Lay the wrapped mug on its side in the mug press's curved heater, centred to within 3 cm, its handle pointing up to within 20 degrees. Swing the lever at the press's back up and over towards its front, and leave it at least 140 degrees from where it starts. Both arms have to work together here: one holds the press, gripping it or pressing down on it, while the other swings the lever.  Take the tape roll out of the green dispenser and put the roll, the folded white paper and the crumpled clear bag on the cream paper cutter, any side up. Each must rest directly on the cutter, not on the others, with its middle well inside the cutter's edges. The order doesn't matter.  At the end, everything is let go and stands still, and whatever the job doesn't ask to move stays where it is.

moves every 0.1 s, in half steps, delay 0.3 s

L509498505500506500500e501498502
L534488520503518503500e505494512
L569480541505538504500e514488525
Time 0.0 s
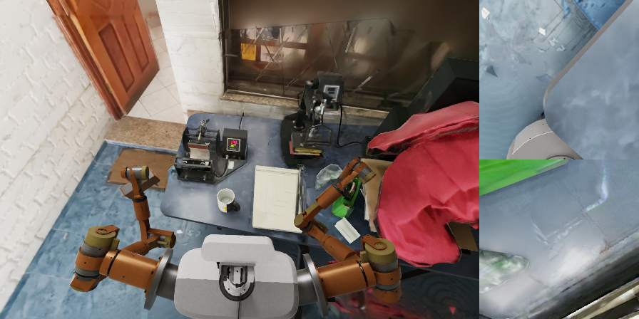C556 R620782391502600500429501430084e574765347 L389783394500597523578486561084e405782334

L609470555507556506500e522478538
L645460559508572509500e528472546
L676454554509586511500e535464552
L697452539510594515500e542458556
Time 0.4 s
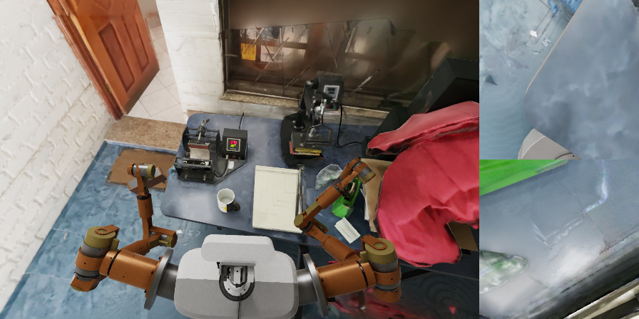C556 R620782391502600500429501430084e574765347 L403780401504597525592487537084e408780338

L711454518509602519500e548450558
L717460493508606523500e551444559
L710470468509608528500e554438558
L691484446507606533500e556434552
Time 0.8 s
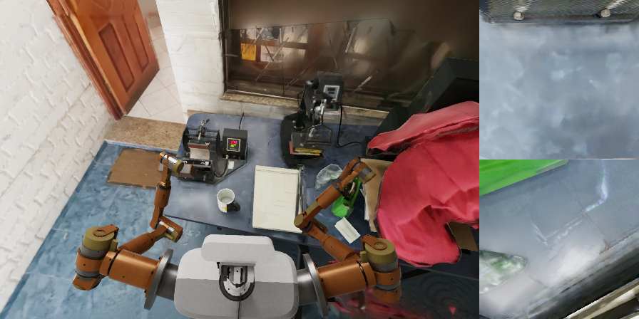C556 R620782391502600500429501430084e574765347 L446771409512596525594496467084e417771349

L666498430504602537500e559430549
L640512422501596540500e558428542
L608524423500586542500e558426536
L577532431500576544500e556428529
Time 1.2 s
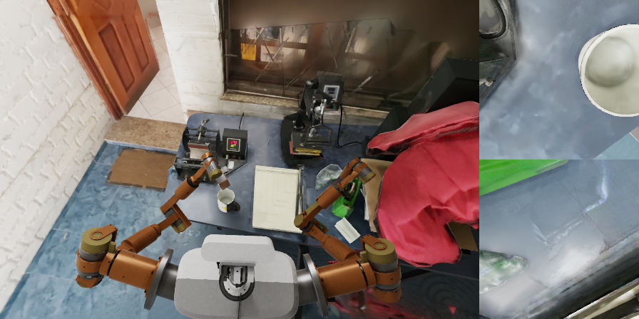C556 R620782391502600500429501430084e574765347 L488769398508598519539514409084e429758359

L550536442498566543500e551432523
L529536457496556541500e547436516
L513532470497544539500e542444512
L501526482499534533500e537450509
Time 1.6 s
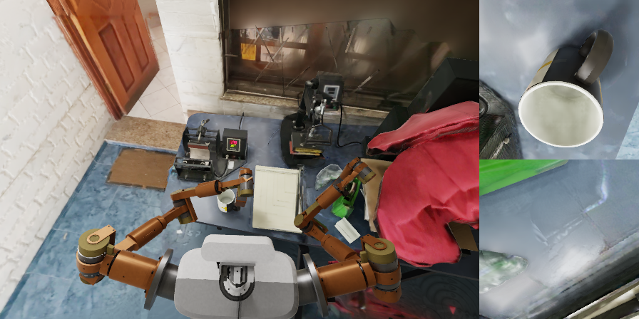C556 R620782391502600500429501430084e574765347 L506776381488598517476514404084e440744366

L497520489498526527500e527462506
L495514496499516518500e520472504
L496506501501508511500e510484503
L495500503503504505500e504494501
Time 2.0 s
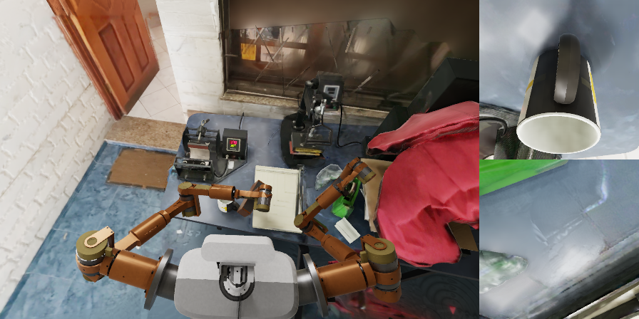C556 R620782391502600500429501430084e574765347 L508783376470593520449502414084e448734367

L496498505
L496498505
L497498503
L497498503
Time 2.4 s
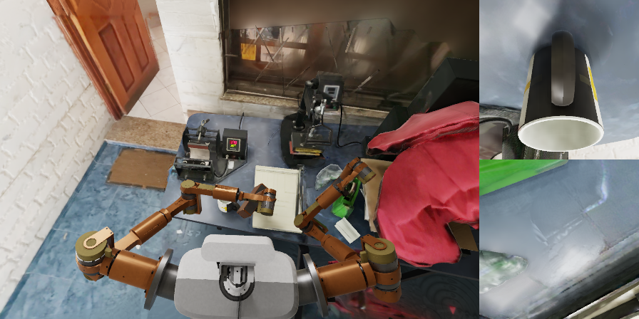C556 R620782391502600500429501430084e574765347 L508784375467592521445500416084e450731368

hold
L495504503500500500489
L491510503500502500489
L488512505500502500485
L488512505500502500487e486478521
L488512505500500500486e484472525
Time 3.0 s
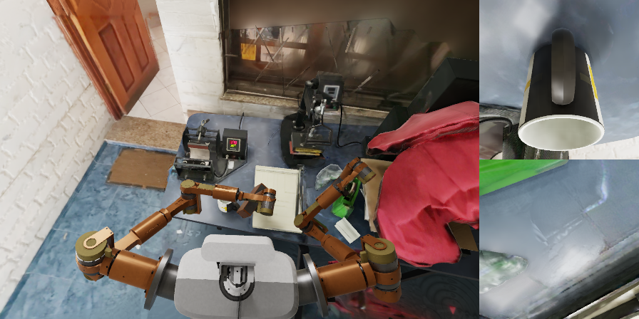C556 R620782391502600500429501430084e574765347 L507784376466592522445500417074e449731369

L487510509502500501490
L488518507500502500494
L490524505
L493516504e492484512
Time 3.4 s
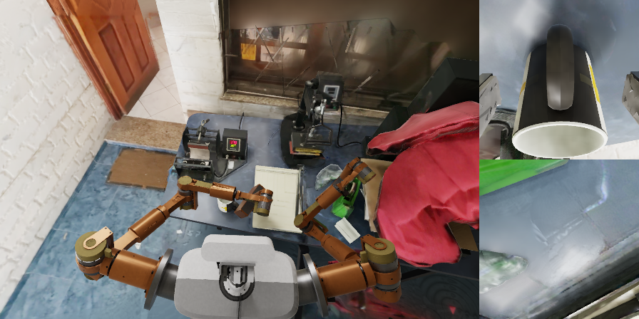C556 R620782391502600500429501430084e574765347 L505787377467592522444500417054e446729371

L493514504e494480515
L491518508
L494518507
L493518504
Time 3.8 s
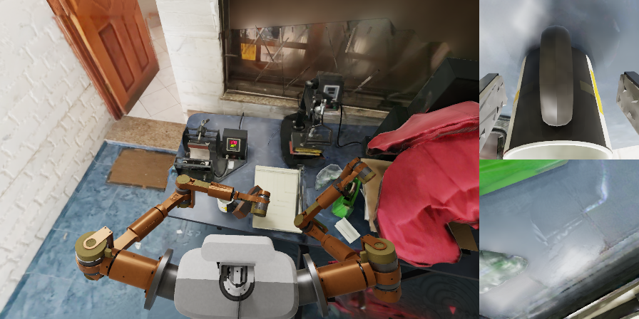C556 R620782391502600500429501430084e574765347 L503791378467592522443499418050e444729373

L490522505e493492508
L492520506e495486509
L494516507
L497508503500498500460
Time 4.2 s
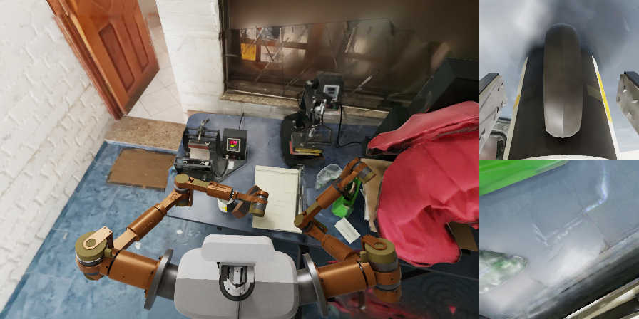C556 R620782391502600500429501430084e574765347 L501796379467592522444499417050e443728374

L498502499500500500460
L500500500500500500469
L500500500500500500484
L500500500500500500485
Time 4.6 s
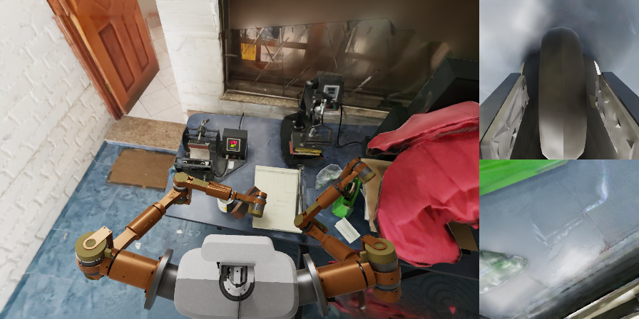C556 R620782391502600500429501430084e574765347 L501797379467592522444500417016e442728374

L500500500500500500485
L495492496
L490486491
L490478493
L493474496e498470514
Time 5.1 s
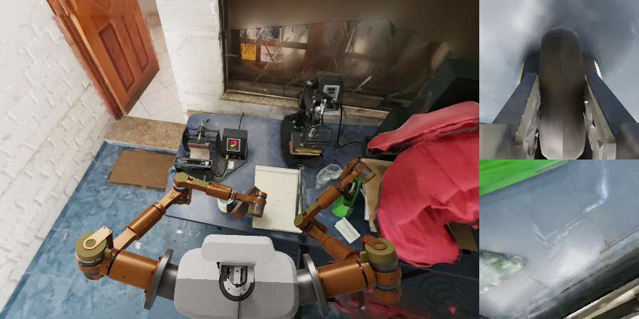C556 R620782391502600500429501430084e574765347 L500797379467592522444500417016e441727375

L495472496e500464515
L496478499
L498480499
L500474500
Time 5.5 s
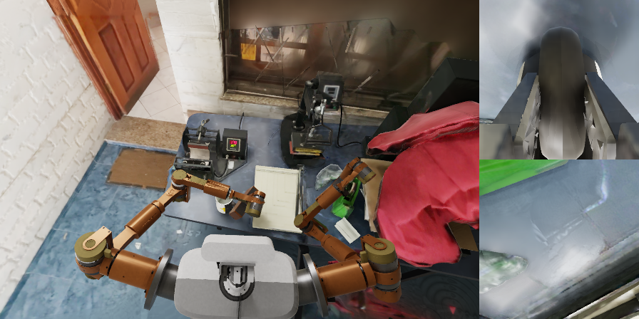C556 R620782391502600500429501430084e574765347 L499792377467592521444499417016e440725377

L500470500
L499470502e503466509
L499470502e505462512
L501476502
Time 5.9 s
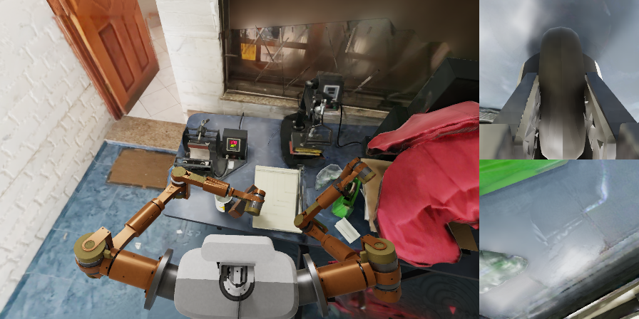C556 R620782391502600500429501430084e574765347 L498787377467592521444499417016e440721378

L502478501
L500474500
L499472502
L500472500e504466507
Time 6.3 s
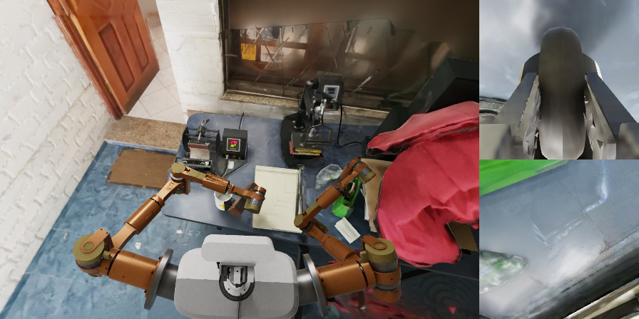C556 R620782391502600500429501430084e574765347 L498782377467592521444499417016e441715380

L500470500e504462507
L501476504
L499490502
hold
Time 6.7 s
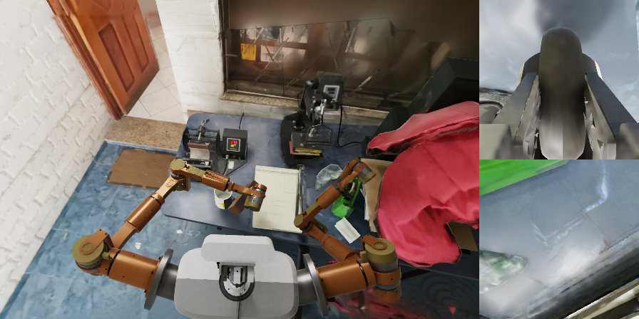C556 R620782391502600500429501430084e574765347 L498776377467592521444499417016e441711381

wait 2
L497492512496496499490e493496504
L487468536479486492490e465488519
L478436567461478482490e429478535
L469406591449472468490e400470542
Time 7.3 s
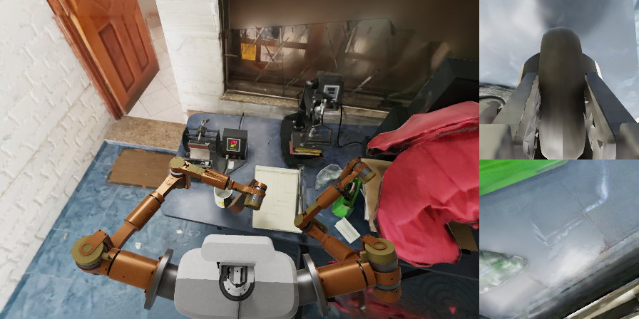C556 R620782391502600500429501430084e574765347 L498775377467592520444498417016e438708383

L462378601443470452490e381466542
L456356606445474440490e375466534
L454352599456480437490e385468522
L455370581471484443490e406474514
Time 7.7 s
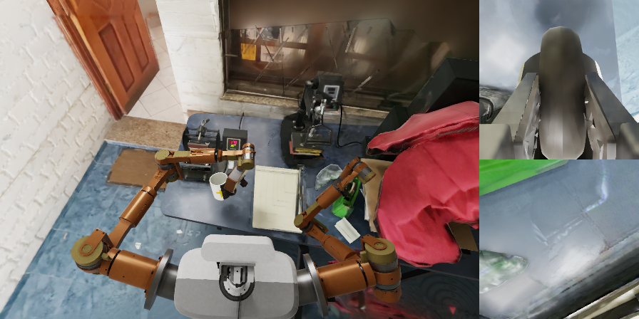C556 R620782391502600500429501430084e574765347 L493756394489598481457478412016e422704389

L469416549484490462490e440486507
L488468519494496486490e477496501
L499494504
hold
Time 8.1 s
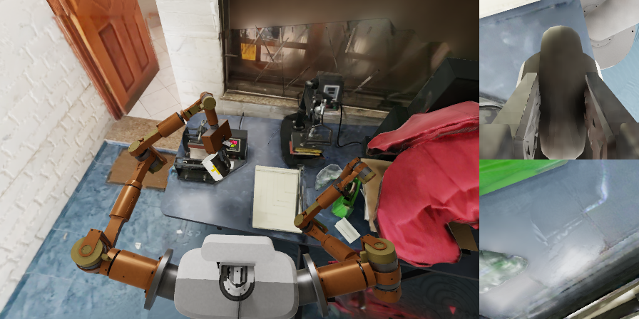C556 R620782391502600500429501430084e574765347 L483730412529587460458474413016e404698393

hold
hold
L496502507496498493490e485510500
L479510529491494474490e453534497
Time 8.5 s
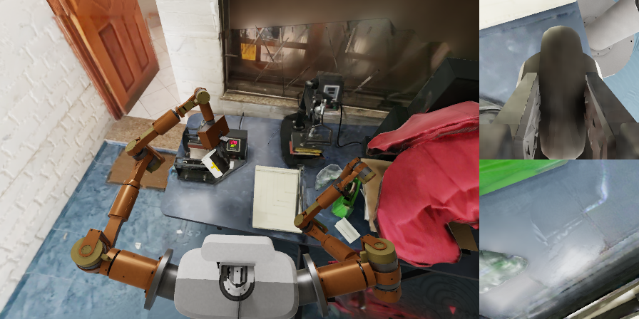C556 R620782391502600500429501430084e574765347 L483730412530587460457474413016e399700393

L453518561488484455490e411562491
L419524593488474440490e378582477
L386526612494466434490e361588461
L359528619504458438490e357584448
L347526609508456450490e371570441
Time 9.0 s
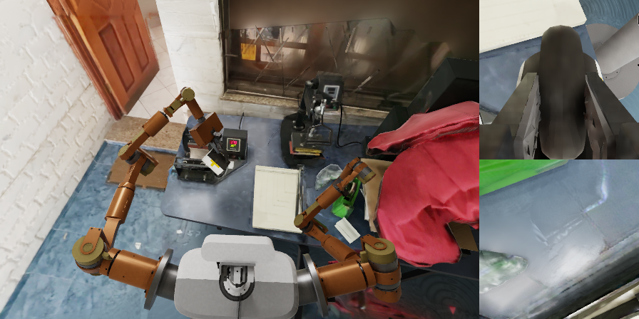C556 R620782391502600500429501430084e574765347 L475731424558570459458482411016e385709390

L359522588508462465490e399550445
L408514552506474479490e438528463
L463506518502490492490e473512484
L493500502
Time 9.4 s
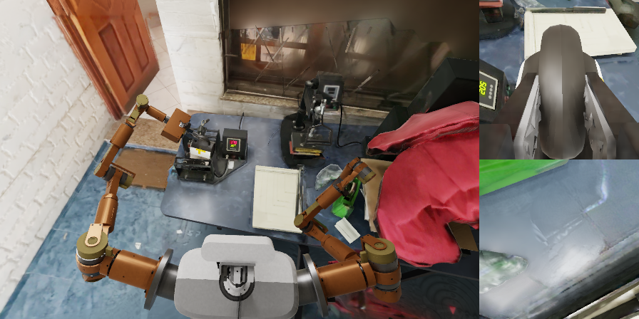C556 R620782391502600500429501430084e574765347 L445738447588544484483498401016e362722381

hold
hold
hold
hold
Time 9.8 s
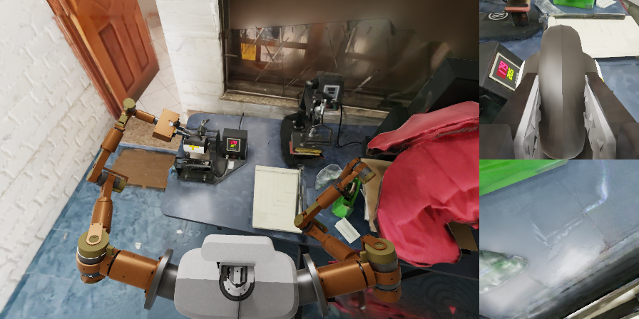C556 R620782391502600500429501430084e574765347 L440738449590541488487499401016e356725378

L498512499
L498524499
L498528499
L498528499
L498528499
L496530499
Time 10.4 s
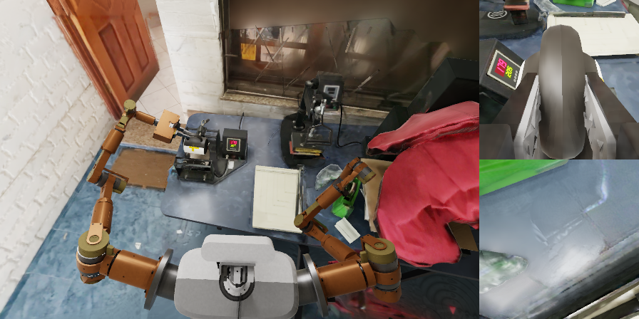C556 R620782391502600500429501430084e574765347 L440742449590541488487499401016e356726377

L499518498
L501518498
L500524500
L500528500
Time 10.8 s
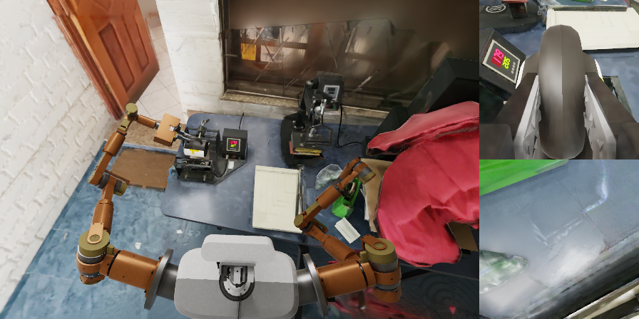C556 R620782391502600500429501430084e574765347 L439747449590541488487499401016e357729376

L500528500
L500530500
L500530500
L500518500
